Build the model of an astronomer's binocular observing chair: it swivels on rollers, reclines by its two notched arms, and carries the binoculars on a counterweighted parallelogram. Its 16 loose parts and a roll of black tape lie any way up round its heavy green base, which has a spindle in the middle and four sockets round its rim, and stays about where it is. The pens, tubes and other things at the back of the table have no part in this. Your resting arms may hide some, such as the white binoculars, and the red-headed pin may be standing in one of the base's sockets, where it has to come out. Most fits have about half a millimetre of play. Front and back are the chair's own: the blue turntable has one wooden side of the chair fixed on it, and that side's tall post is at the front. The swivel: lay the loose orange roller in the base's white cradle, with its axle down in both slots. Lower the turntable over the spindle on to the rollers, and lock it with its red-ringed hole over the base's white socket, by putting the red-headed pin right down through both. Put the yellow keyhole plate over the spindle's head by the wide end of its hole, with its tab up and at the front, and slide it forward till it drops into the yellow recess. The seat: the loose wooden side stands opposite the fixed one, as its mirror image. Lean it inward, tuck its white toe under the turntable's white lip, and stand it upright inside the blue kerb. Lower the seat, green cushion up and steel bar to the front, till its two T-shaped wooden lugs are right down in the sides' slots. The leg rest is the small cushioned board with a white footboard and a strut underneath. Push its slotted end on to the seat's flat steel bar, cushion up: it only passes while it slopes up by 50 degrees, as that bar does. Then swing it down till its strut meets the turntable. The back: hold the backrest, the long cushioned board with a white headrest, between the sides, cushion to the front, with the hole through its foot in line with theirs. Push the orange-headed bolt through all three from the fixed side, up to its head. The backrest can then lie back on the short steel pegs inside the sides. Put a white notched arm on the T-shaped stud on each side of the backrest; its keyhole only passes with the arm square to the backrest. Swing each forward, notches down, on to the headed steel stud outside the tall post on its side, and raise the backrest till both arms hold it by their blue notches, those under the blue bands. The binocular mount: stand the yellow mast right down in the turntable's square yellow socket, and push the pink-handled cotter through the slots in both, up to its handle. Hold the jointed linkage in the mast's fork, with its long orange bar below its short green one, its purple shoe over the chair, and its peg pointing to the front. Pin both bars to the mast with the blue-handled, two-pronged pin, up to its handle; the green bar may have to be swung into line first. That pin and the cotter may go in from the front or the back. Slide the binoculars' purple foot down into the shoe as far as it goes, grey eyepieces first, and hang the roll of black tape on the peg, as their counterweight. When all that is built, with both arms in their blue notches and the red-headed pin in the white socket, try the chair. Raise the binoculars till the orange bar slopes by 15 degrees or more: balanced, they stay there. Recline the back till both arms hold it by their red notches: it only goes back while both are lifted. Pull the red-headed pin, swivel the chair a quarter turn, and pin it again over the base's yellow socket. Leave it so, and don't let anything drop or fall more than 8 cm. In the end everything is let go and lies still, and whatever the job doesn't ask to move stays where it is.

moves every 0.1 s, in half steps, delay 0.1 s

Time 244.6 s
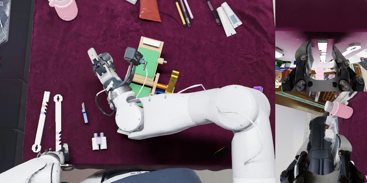C577 R467765347453516587537593503051e560707289 L429830276498593537400499496044e377728216

L500504500500500500460
L500502500500500500460
L500502500500500500469
L502500500500500500483
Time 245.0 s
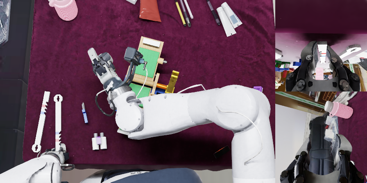C577 R467765347453516587537593503051e560707289 L429831276498593537400499495018e377728215

L502500500500500500483
L500500500500500500483
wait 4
R507498485 L500470502
R516494471 L500442502
R502496494 L501420534512510521490
R488504523 L503416560521516540490
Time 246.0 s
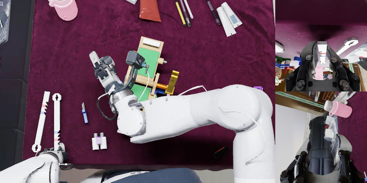C577 R468765344453516587537593502051e561706289 L428824277494593537400496496018e377726216

R490504525 L517416583528520548490e540592493
R497500508 L507412592533520560490e549602514
L503398612540524573490e555602540
L508384626547528581490e567610541
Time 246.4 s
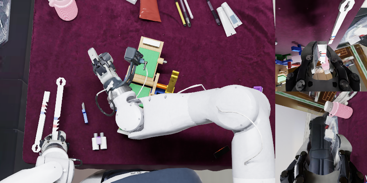C577 R467765347453516587537593502051e560707289 L429812288477583551405470507018e381736217

L507376634551528588490e587622515
L505370638554528592490e587610513
L502372630552524592490e576586520
L504384618545522585490e557558530
